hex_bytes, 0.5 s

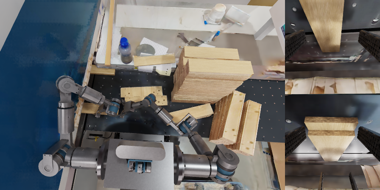R -212 1220 313, -69 72 4, -6 0 -100, 90. L -371 1146 306, -60 80 8, -14 0 -99, 91. Camera 1241, 1 94 35, 100 -1 0

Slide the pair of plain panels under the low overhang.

77D81E6A3800800800001800800800800800800000
